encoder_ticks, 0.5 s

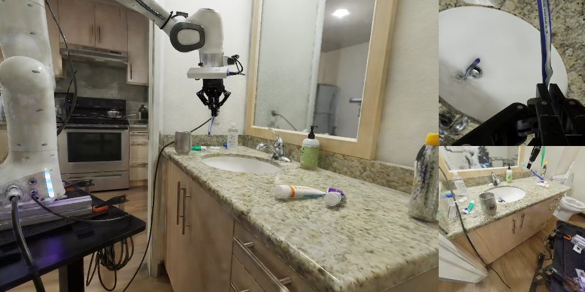R joints -21 -4 -12 -127 19 133 -68, 496 -269 214, 29 10 -95, -36 93 -1, 8. Camera -214 -825 214, 80 59 -14, 60 -80 5
1805,2004,1914,604,2261,3557,1275,8

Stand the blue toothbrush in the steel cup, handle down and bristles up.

1902,1959,1915,593,2507,3454,933,0
